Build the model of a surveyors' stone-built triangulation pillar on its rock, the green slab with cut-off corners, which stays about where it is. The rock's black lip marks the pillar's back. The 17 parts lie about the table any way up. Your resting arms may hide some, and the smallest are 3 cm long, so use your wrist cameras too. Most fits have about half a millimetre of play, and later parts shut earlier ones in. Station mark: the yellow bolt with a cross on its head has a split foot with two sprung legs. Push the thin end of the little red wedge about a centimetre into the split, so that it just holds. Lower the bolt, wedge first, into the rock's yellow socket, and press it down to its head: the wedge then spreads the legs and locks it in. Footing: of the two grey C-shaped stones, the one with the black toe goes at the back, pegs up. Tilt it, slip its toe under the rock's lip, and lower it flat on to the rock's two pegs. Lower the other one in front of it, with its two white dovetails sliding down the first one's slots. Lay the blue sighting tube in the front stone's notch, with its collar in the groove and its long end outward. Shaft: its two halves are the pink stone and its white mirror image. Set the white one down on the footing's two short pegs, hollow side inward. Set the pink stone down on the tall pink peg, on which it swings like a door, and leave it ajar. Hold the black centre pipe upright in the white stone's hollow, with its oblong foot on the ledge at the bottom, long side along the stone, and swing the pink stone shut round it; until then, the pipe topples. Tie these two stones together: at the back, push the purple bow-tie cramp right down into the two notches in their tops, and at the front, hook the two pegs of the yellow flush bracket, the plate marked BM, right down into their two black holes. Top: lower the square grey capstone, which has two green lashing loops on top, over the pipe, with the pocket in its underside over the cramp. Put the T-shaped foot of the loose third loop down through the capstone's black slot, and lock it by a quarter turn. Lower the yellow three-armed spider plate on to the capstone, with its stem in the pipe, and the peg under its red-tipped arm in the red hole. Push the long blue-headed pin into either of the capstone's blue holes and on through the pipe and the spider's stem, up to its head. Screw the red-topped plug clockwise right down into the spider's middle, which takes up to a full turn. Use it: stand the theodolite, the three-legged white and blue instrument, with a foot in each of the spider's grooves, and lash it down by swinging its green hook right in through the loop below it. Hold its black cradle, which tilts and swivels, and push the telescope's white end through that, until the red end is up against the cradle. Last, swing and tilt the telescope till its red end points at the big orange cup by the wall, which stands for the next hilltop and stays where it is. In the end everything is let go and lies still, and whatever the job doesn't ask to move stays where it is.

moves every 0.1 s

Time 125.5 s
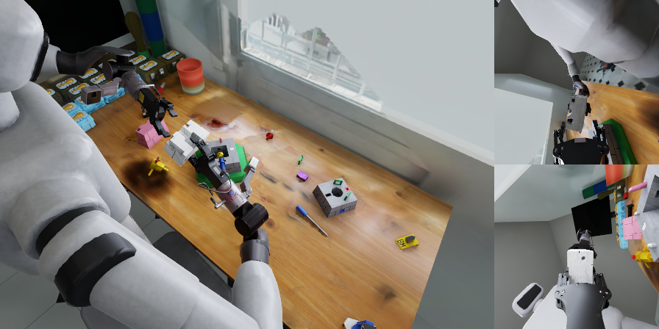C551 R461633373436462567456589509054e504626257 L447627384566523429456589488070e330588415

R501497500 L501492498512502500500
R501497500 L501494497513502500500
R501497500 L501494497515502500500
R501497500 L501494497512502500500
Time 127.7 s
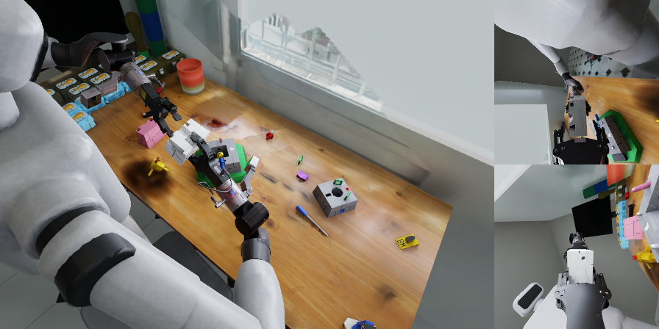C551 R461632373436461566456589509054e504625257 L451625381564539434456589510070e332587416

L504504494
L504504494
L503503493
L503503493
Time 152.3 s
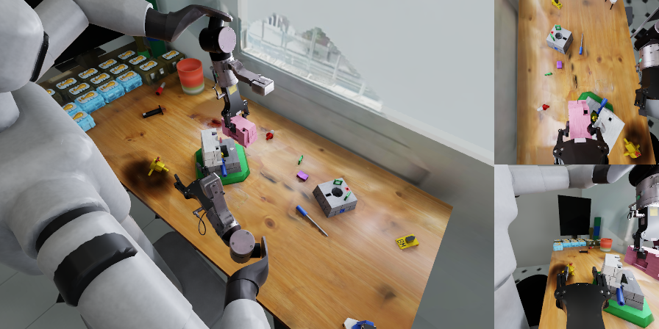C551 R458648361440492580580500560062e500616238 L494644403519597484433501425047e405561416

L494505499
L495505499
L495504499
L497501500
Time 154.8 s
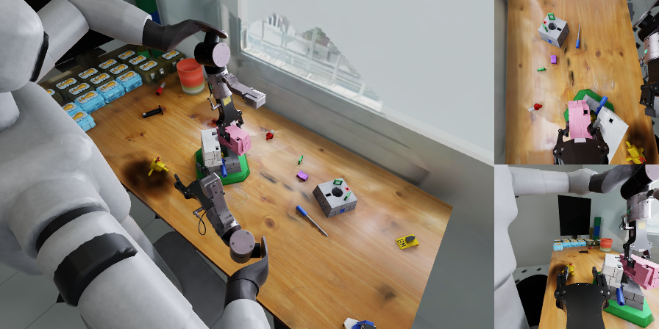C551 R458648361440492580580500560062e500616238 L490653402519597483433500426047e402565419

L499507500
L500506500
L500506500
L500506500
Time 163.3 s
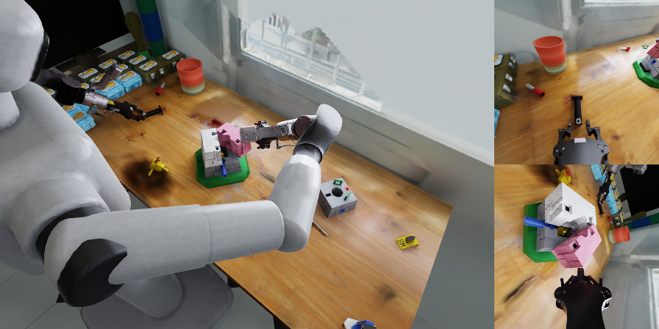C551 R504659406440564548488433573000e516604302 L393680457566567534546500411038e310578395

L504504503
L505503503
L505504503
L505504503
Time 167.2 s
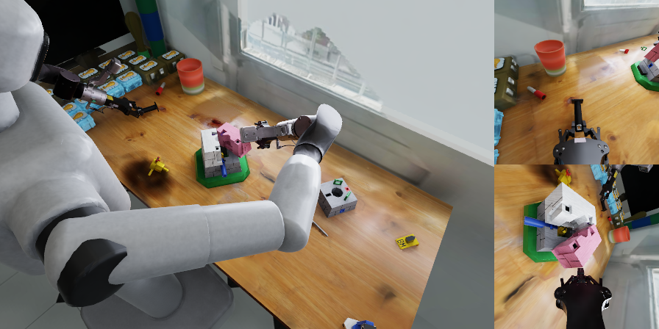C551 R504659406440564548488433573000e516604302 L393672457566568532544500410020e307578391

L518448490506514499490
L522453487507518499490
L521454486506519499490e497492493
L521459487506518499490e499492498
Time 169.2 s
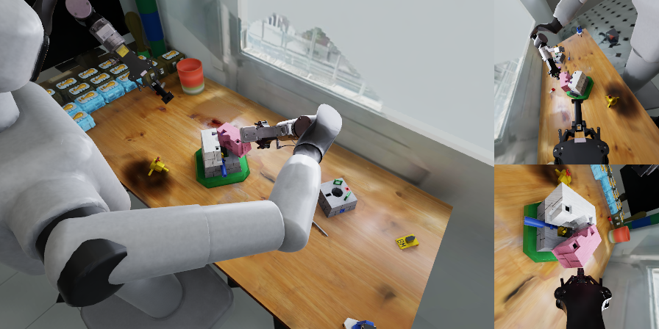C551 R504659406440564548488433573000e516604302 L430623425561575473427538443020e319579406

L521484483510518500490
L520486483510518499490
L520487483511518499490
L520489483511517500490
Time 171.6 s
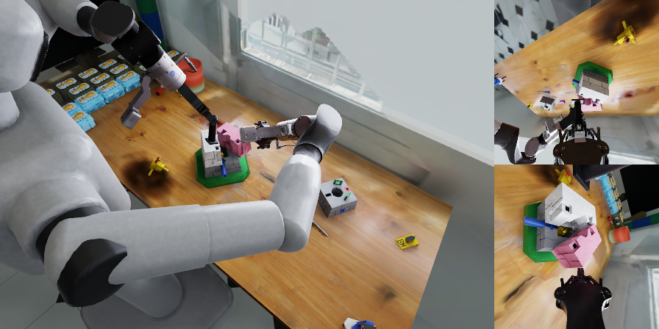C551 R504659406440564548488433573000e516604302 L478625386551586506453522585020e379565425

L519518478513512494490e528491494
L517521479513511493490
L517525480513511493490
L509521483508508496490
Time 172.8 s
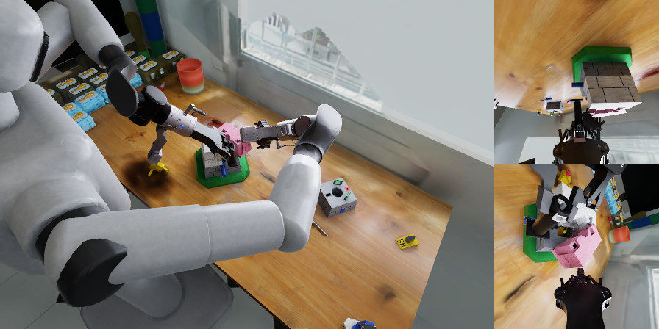C551 R504659406440564548488433573000e516604302 L489644379568572515477501597020e393569423

L496500506
L497500506
L497500506
L496500506
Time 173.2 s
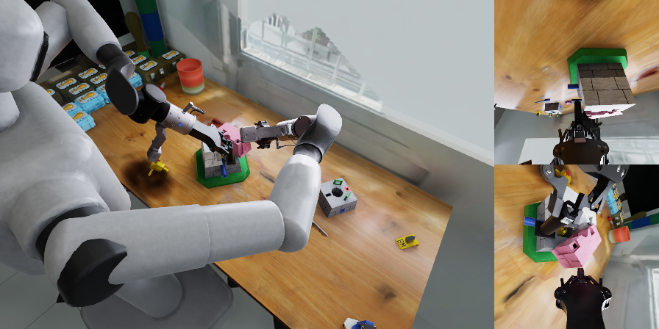C551 R504659406440564548488433573000e516604302 L487644381568572516477501597020e390569424

L497499504
L499499501
hold
L500498499
L500498499
L500498499
L500498499
L500498499
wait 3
L499500502
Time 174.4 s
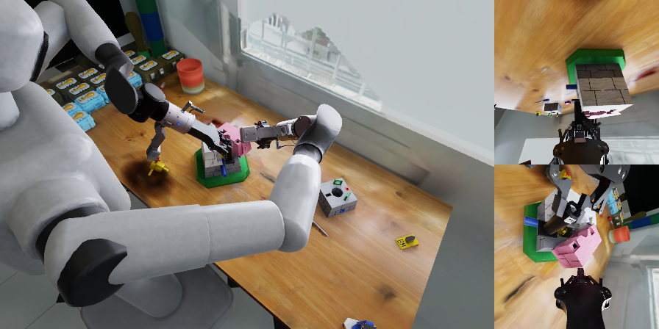C551 R504659406440564548488433573000e516604302 L487644382568572515477500597020e389569424

L498501505501500499490
L497501506
L496502506
L497502506
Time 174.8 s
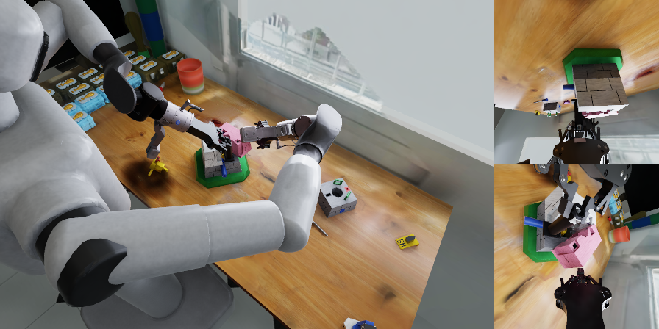C551 R504659406440564548488433573000e516604302 L486644384569571516477500597020e387569425

L497502506
L496502506
L496502507
L497502506
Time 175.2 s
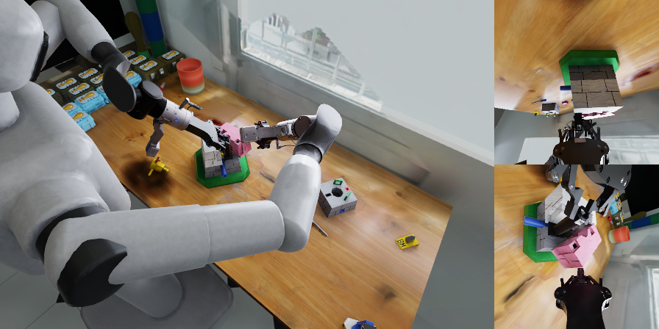C551 R504659406440564548488433573000e516604302 L485645387569571516477500597020e384569425

L498502506
L498501507
L498501507
L498501507
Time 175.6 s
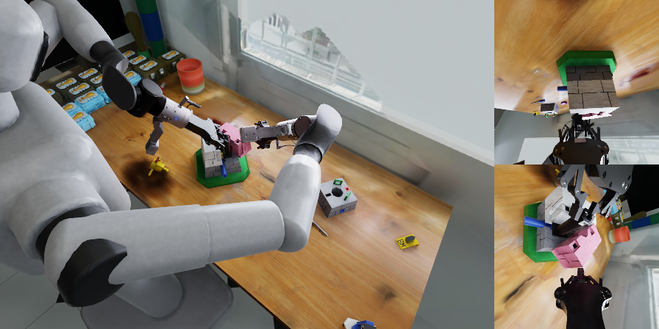C551 R504659406440564548488433573000e516604302 L484645389569571516478500597020e382569426

L498501508
L498501508
L498501508
L498501509
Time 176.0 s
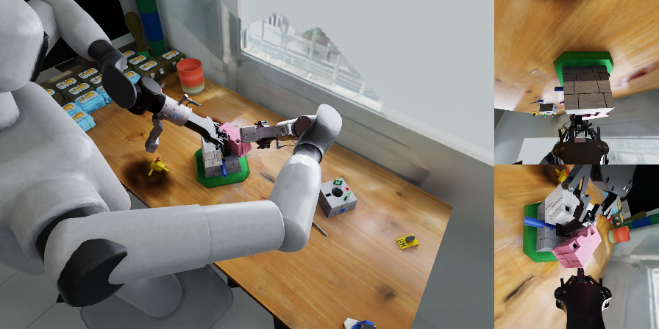C551 R504659406440564548488433573000e516604302 L483645391569571515478500598020e380569426

L499501508
L499501508
L498501509
L498501509
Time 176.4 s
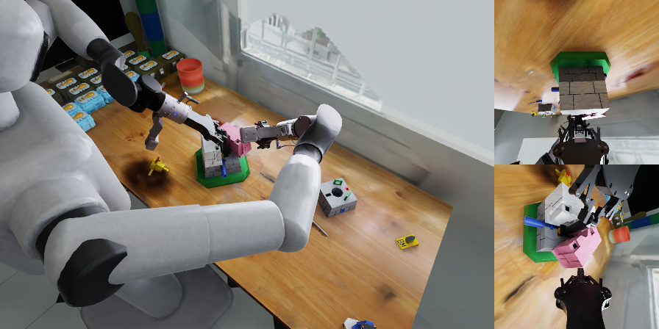C551 R504659406440564548488433573000e516604302 L483645393569571516478500598020e377569426

L497501507500501500490
L495501505500503500490
L493502504
L492502501500499500490e493506501
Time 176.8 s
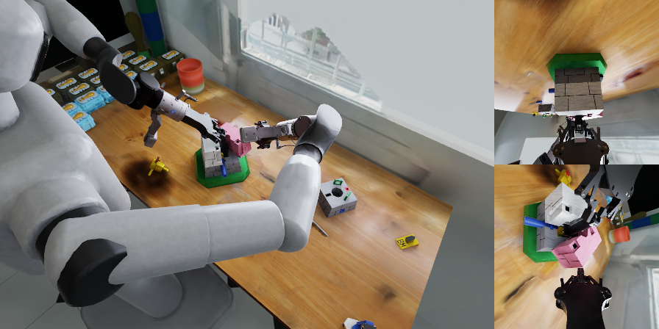C551 R504659406440564548488433573000e516604302 L481645395569571514480500598020e374569427

L492502499500498500490e495507501
L493502499500497501490
L496502499
L498502499
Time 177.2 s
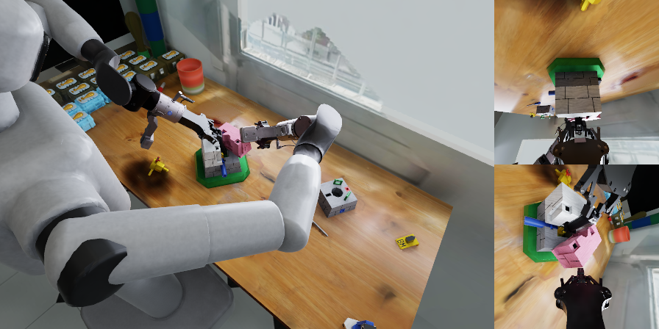C551 R504659406440564548488433573000e516604302 L478646395568571516477499597020e373570427

L498504499
L498505499
L498504499
L499502500
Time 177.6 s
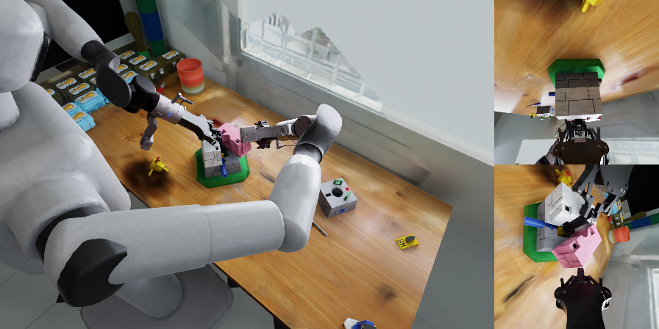C551 R504659406440564548488433573000e516604302 L478647395568571516478499597020e373571427

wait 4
R499499497
R497499495
R497499495
R497499496
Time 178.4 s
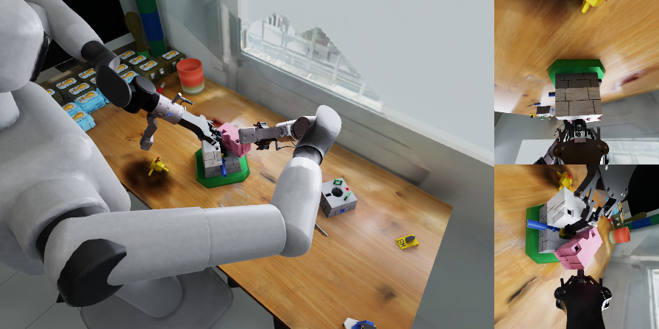C551 R503659405440564548488433573000e516604300 L478647395568571516477499597020e373571427

R497499495
R497499496
R498499495
R498499494
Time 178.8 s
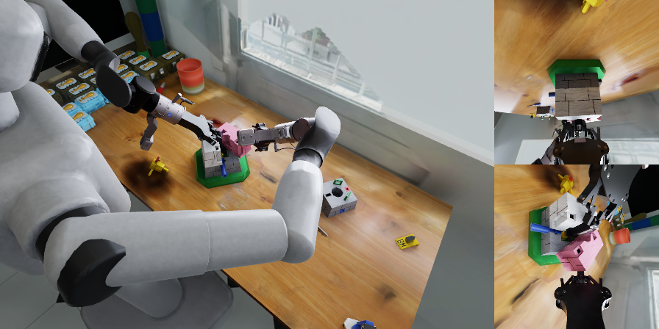C551 R502659403440564548488433573000e517605297 L478647395568571516477499597020e373571427

R499500493
R498500493
R498500493
R498500493
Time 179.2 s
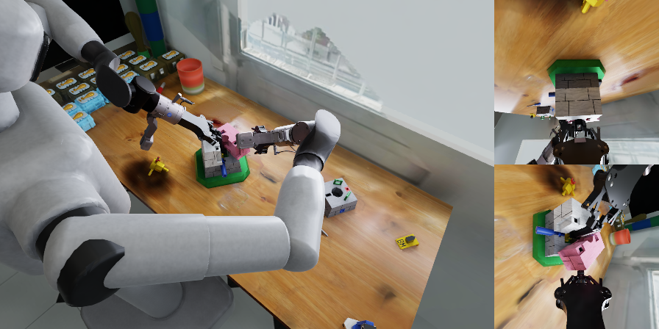C551 R501659400440564548488433573000e518605294 L478647395568571516477499597020e373571427

R497500494
R497500494
R497500493
R498500496
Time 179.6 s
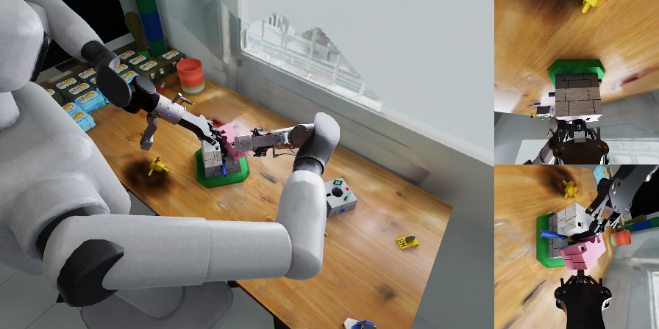C551 R500659397440564548488433573000e519605291 L478647395568571516477499597020e373571427

R498500496
R497499495
R496500494
R497500496
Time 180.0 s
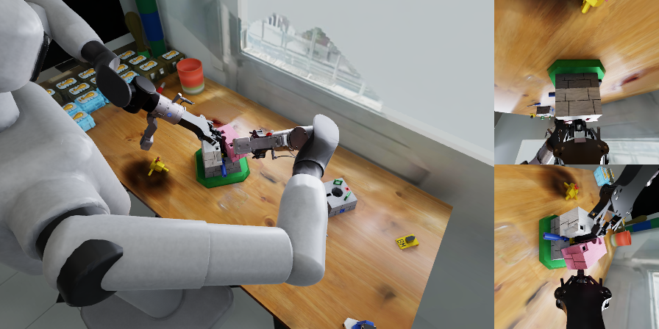C551 R499659395440564548488433573000e519605288 L478647395568571516477499597020e373571427

R497500496
R497499495
R496500494
R497500497
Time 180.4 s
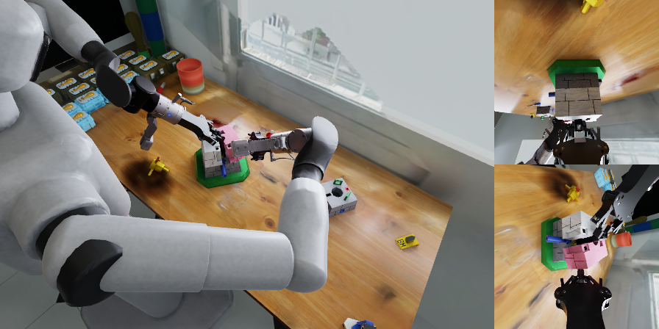C551 R498659393440564548488433573000e519605286 L478647395568571516477499597020e373571427

R497500497
R496499495
R495500494
R497500497
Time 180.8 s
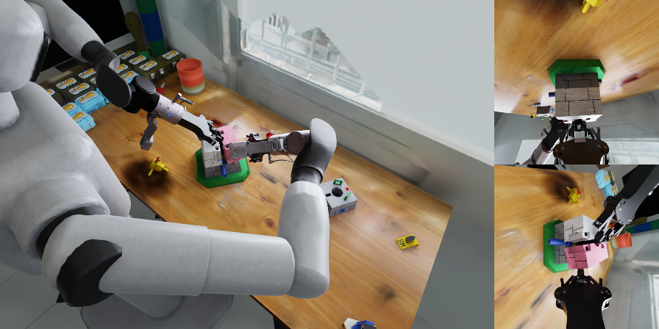C551 R497659392440564548488433573000e520605284 L478647395568571516477499597020e373571427

R496500497
R495500496
R494500495
R496500497
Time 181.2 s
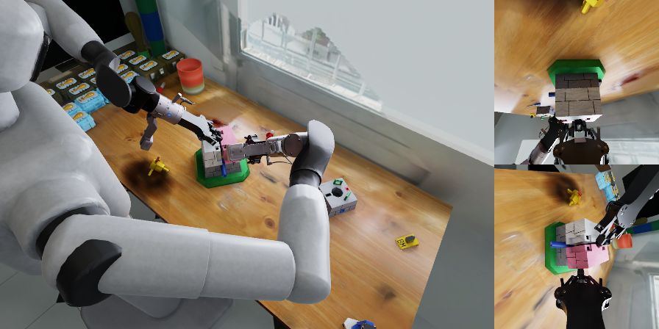C551 R495659390440564548488433573000e520605282 L478647395568571516477499597020e373571427

R497499497
R497499497
R496499498
R496500499
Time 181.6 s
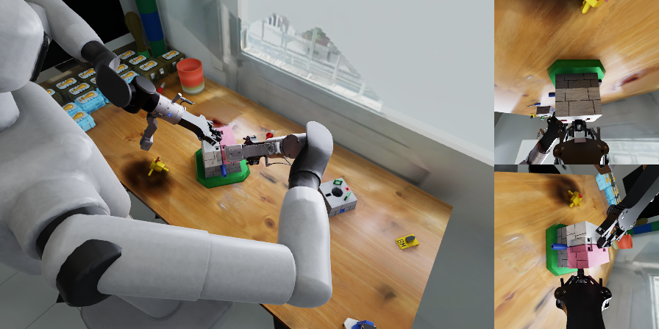C551 R495659389440564548488433573000e520605281 L478647395568571516477499597020e373571427

R495500500
R494500500
R495499500
R496499500
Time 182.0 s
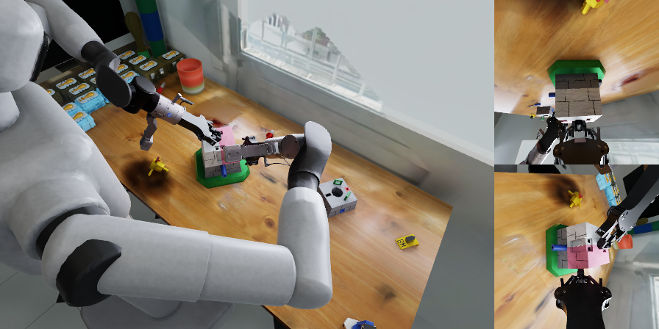C551 R494659389441564548488433574000e520605280 L478647395568572516477499597020e373571427

R497499500
R497499500
R497499500
R497499500
R497499500
R497499500
R500500500
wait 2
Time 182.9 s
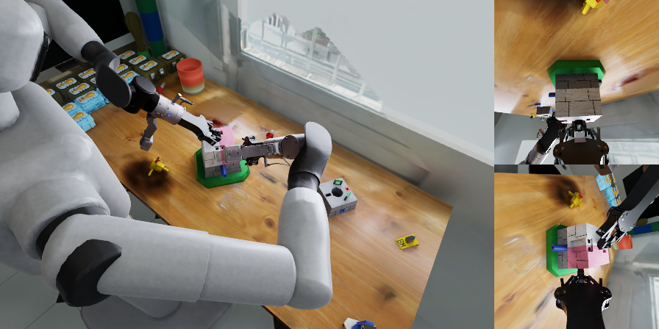C551 R494659389440564548488433573000e520605280 L478647395568572516477499597020e373571427

hold
hold
R514496503500500500540 L500500500500500499514
R528493506500500499540 L500500500500500499510
R536492508500501498540 L500500500500500500508
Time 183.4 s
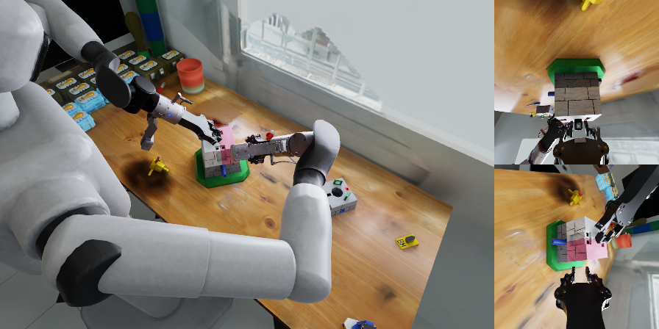C551 R500657390440564548487433573033e520604283 L478647395569571517477499597028e372570427

R529494504499500494524 L494487497
R522498499497498490511 L489473496
R518499496497497488500 L488463497
R512499497499498493500 L493476499
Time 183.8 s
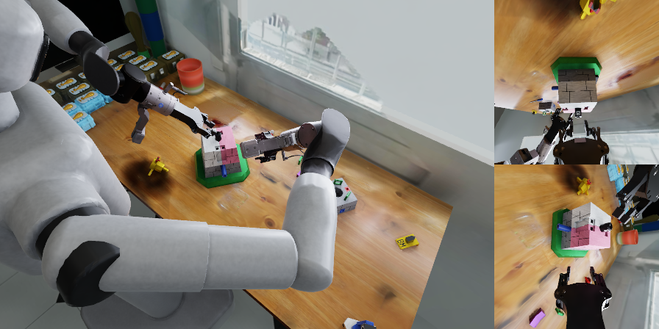C551 R507656390446572544477437574050e521601286 L475638394568571516477500597029e367567426

R515500495498497490500 L494486503495495501500
R524504492496496485500 L490491506489489504500
R527503492496495483500 L491490510488487504500
R526504492496495483500 L492493511488486504500
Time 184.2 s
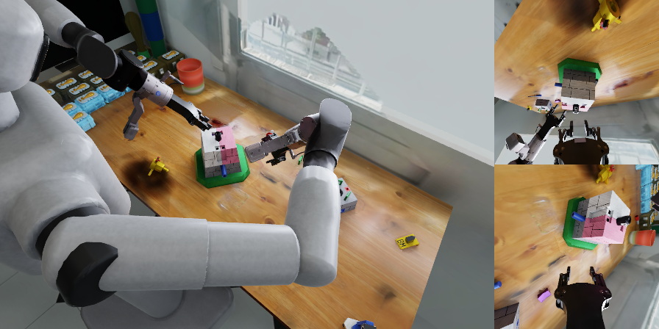C551 R516659387460584537461447575050e522598287 L471635396562577515463513592029e363566426

R525505493496494482500 L491496511488486505500
R525506493496494482500e503485503 L491497511488486505500e492506500
R525507492496494483500e503485502 L492498512488486504500e492508501
R527507491496495483500 L491501510488486504500
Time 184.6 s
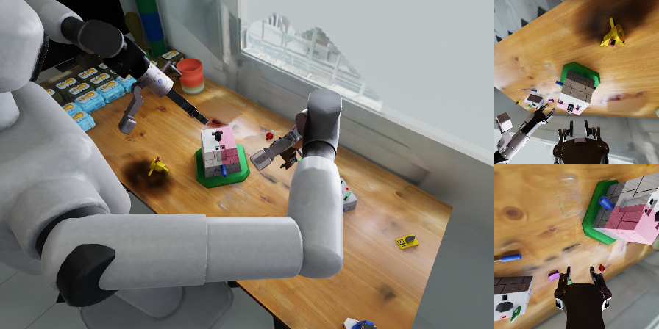C551 R526662383479593529443464574050e523594288 L467634400554584512444525579029e360567426

R526508492496495483500 L490503510488486505500
R525509492496495483500 L491504510487486505500
R524510493496494483500 L491504511487485504500
R524512493496494483500 L490505511488485504500
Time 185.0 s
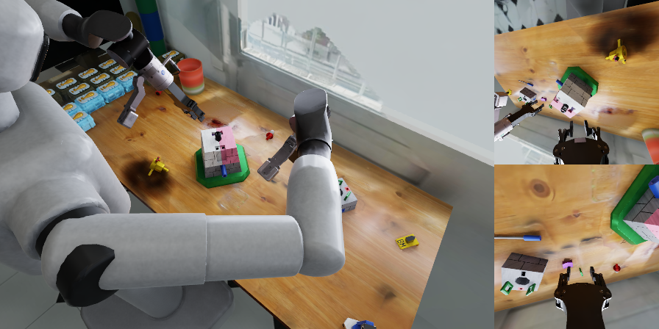C551 R537666380502597523430485570050e523593288 L463636403546589506428534560029e358568426

R523514492496494483500 L490506510487486505500
R523516491496495484500e500498500 L490507510487486505500
R512510495498497491500e501496500 L490508511488486505500
R505502498499499497500 L490509510487486505500
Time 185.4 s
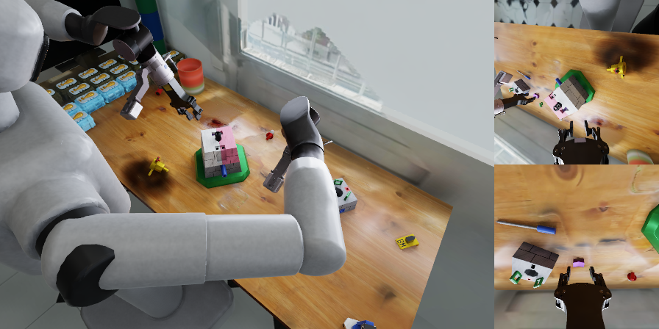C551 R543671378517597520425500566050e523593289 L459639406539592497415537538029e355570425

R503498500 L490509510487486505500
R503499499 L490510510487486505500
R502499500 L490512510487486505500
R502499500 L489513510487485505500
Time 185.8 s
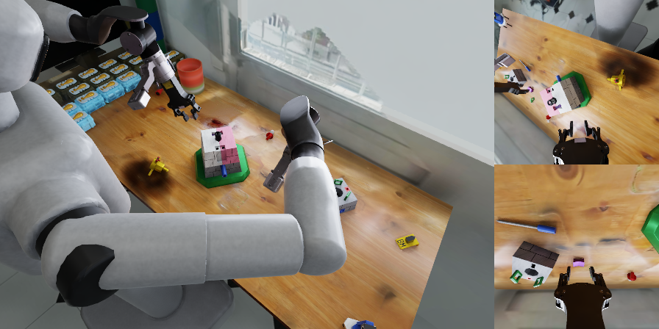C551 R544671378517597520425500566050e523593289 L455642410535593487408537513029e353572425

R502499500 L489514510487485506500
R503499500 L489515509487486506500
R503499499 L489516509487486505500
R502500499 L488517509487486505500
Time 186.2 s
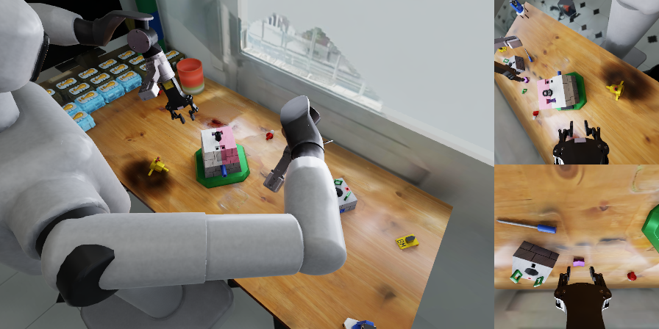C551 R544671378517597520425500566050e523592289 L451648413532592477405530488029e352575425

L488519510487486506500
L489519510487486506500
L488520509487486506500
L488521509487485505500
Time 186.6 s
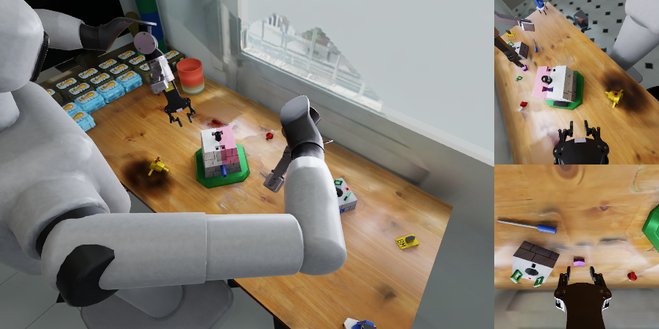C551 R544671378517597519425500566050e523592289 L448654417531589466408519465029e351578425

Re501494500 L489522509487486505500
Re501493500 L490521508489488505500e502503500
R501498500 L492516505492491504500e502501501
L494512503494494503500
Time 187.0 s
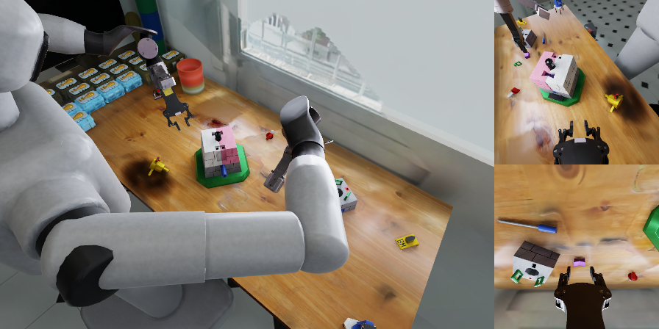C551 R544671378517597519425500566050e523591289 L444661420533585459415508449029e350580425

L497510503495495502500
L496511502495496502500
L497509501496497501500
L497508500496497501500
